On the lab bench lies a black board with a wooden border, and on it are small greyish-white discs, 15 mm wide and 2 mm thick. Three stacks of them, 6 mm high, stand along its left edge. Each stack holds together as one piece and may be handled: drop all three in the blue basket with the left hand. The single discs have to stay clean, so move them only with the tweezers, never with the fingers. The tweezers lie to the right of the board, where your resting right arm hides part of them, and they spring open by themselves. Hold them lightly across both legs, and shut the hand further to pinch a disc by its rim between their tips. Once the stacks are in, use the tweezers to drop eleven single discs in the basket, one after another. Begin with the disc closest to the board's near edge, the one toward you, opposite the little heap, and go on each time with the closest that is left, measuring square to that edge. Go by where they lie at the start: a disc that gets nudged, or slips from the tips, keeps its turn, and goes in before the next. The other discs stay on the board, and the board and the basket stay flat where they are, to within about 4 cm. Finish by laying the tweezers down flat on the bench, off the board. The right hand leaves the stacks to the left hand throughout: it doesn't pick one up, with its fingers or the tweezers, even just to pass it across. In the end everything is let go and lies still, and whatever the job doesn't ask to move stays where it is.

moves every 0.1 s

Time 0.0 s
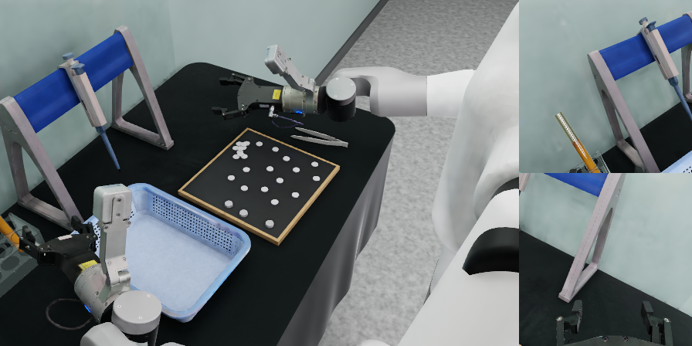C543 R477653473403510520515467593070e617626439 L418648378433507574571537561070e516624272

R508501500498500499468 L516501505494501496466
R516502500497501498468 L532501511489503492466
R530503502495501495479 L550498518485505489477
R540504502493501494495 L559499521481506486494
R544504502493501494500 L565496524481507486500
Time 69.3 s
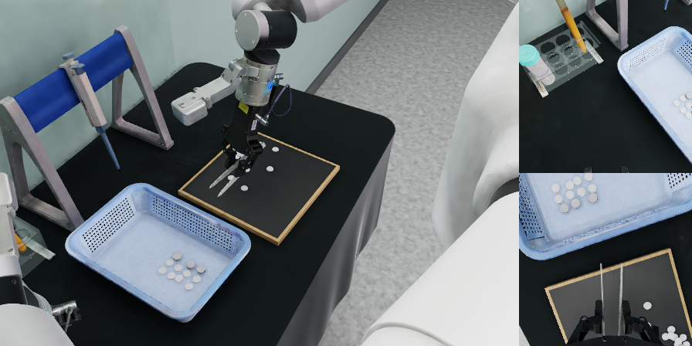C543 R492655418479596484438500578022e571561460 L432650335479587545591500542035e496562251

R542520553499501500500
R541520554
R541521554499501501500
R540520553
R536518546
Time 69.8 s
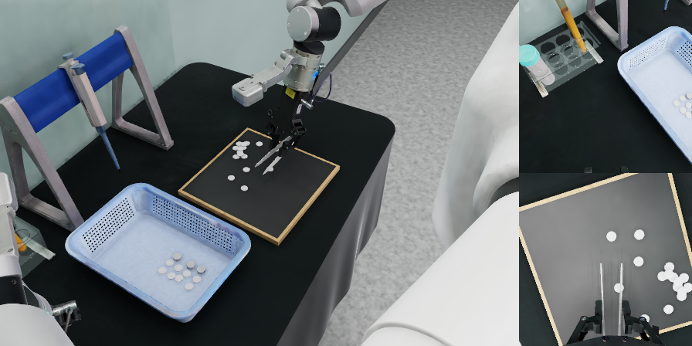C543 R512665444478596482437500578022e592561468 L432650335479587545591500542035e496562251

R529514539
R515507522e519507503
R505502509e510506502
hold
hold
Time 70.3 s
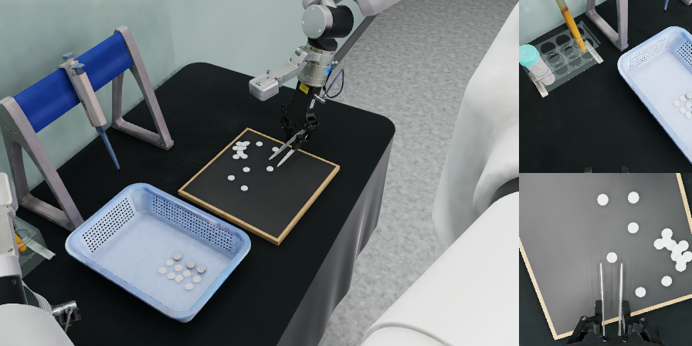C543 R517668451478596482438500578022e598563470 L432650335479587545591500542035e496562251

hold
R495505497499501501500
R492511494
R494512494
R496508496
R498504499
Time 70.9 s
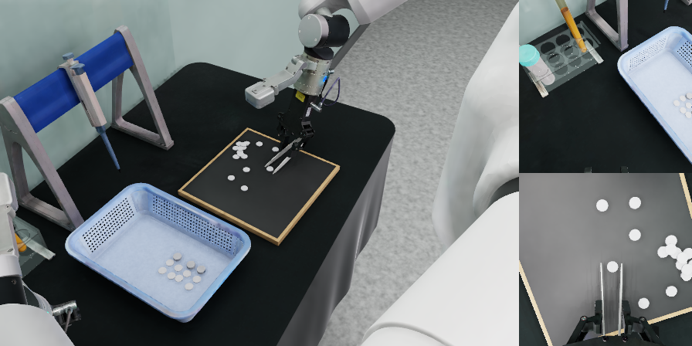C543 R515672450477596482439501579022e596565470 L432650335479587545591500542035e496562251

R498501500
R499501500500500500478
R499501500500500500478
R499501499500500500485
R499500499500500500485
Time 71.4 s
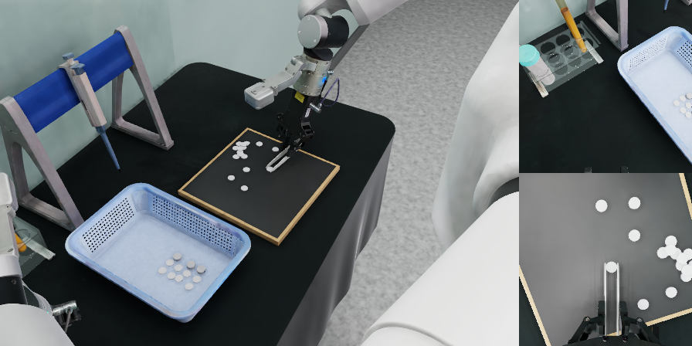C543 R515672450477596482439501579016e595565469 L432650335479587545591500542035e496562251

R499500500500499500485
hold
hold
hold
R495488493
R490475487
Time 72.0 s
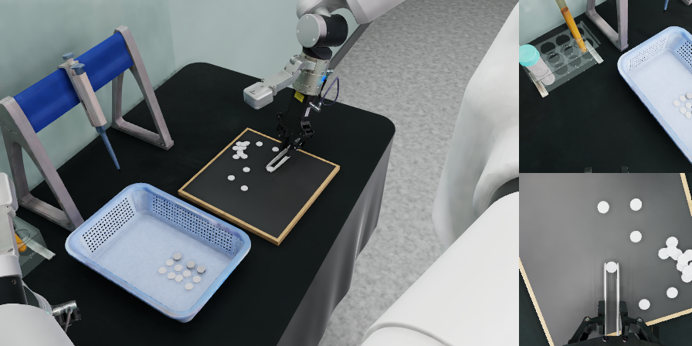C543 R514670448478596482439501579016e593565469 L432650335479587545591500542035e496562251

R472469470501500500490
R459472458502500499490
R454475448502498499490
R455476451503498499490
R457478451502498498490
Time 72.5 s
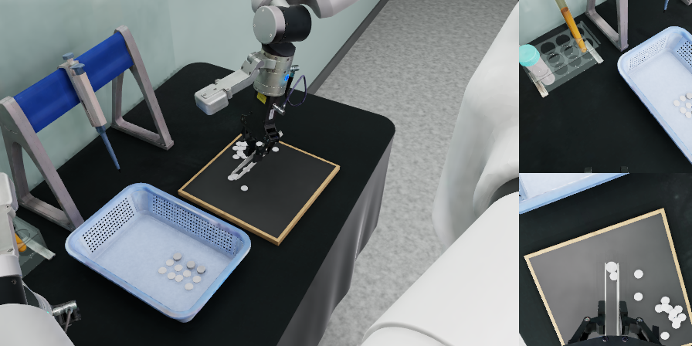C543 R496657427482597485439501579016e575562462 L432650335479587545591500542035e496562251

R456478450502499498490
R455487450
R455496448
R459515451
R460527452
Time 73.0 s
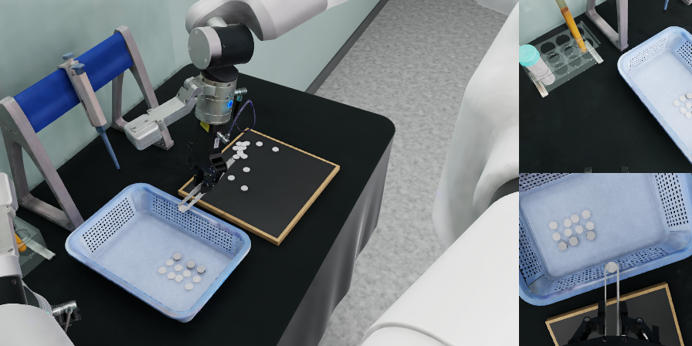C543 R473656402483598487438500579016e552566445 L432650335479587545591500542035e496562251

R469529460e466517453
R475524468e474513457
R486513487
R496505496
R499501502
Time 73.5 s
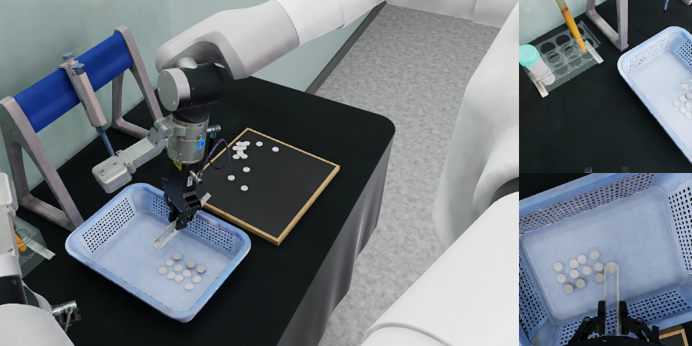C543 R465664392483598487438500579016e543571431 L432650335479587545591500542035e496562251

hold
hold
hold
R500500500500500499514
R500500500500500499505
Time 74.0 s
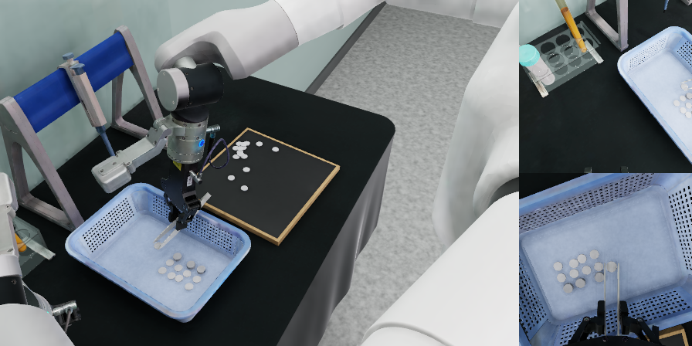C543 R465664392484598487438501579020e544570432 L432650335479587545591500542035e496562251

R508493510
R517486520
R526475534
R531469540
R535476545
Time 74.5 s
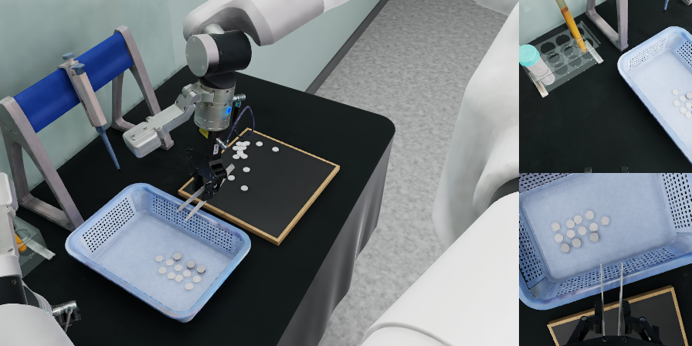C543 R477656405484598487438500579022e554564446 L432650335479587545591500542035e496562251

R537485545e539473535
R539505545500500501500e538483531
R537518546
R539528544499501500500
R538529542
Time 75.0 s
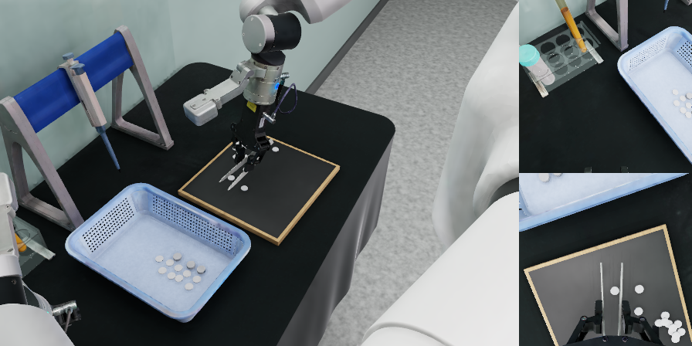C543 R495661427481597486438499578022e571559460 L432650335479587545591500542035e496562251

R534526536
R528521528499501500500
R515511514
R507504505
hold
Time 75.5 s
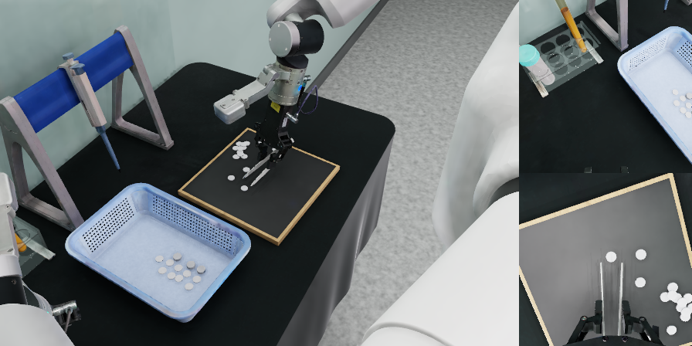C543 R504668437481597486438500579022e580561465 L432650335479587545591500542035e496562251

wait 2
R496505497
R492511494
R494511493
R497508496
R498504499
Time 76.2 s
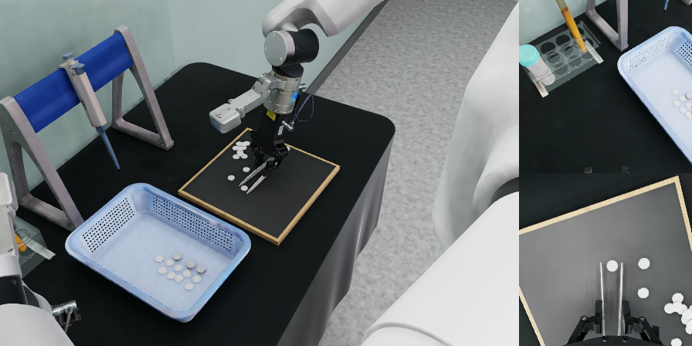C543 R502672435481597486438500579022e577563464 L432650335479587545591500542035e496562251

R499501499
R499501499500500500478
R499501499500500500478
R499501499499500500485
R499500499499500500485
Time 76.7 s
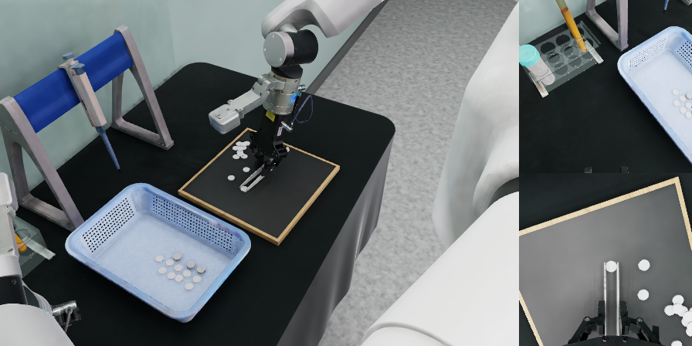C543 R502672435481597485438500579016e577563464 L432650335479587545591500542035e496562251

R500500500500500500485
hold
hold
R497487495
R494474490501500499490
R480465474502500498490
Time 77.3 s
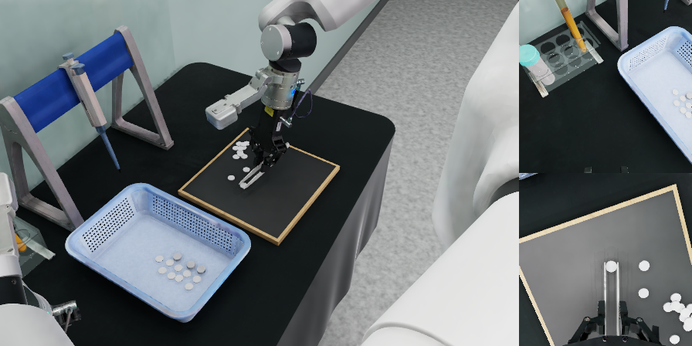C543 R501667432483598486439501579016e575561462 L432650335479587545591500542035e496562251

R471463460503499497490
R466464452503498498490
R465467453503499498490
R465482451
R464495449
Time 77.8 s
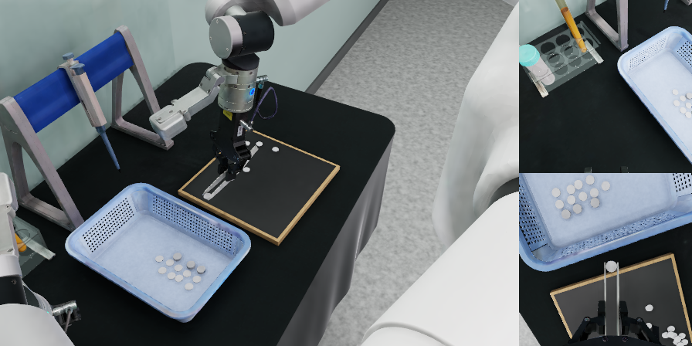C543 R484653408488599490439500579016e557558449 L432650335479587545591500542035e496562251

R468516450e461511457
R470528451e462517453
R477529463
R482524469
R490513485
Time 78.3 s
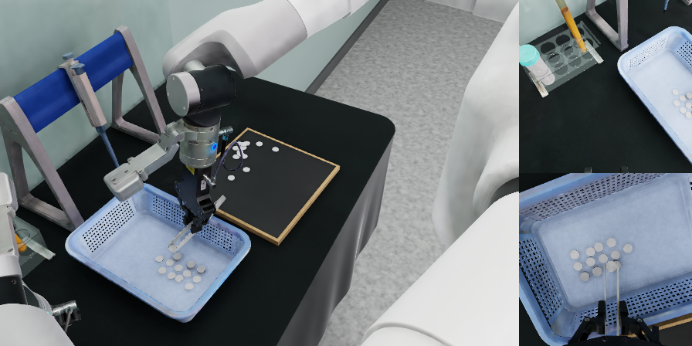C543 R472663388488599490438501579016e543566431 L432650335479587545591500542035e496562251

R497505495
R499501502
hold
hold
hold
R501501500501500499514
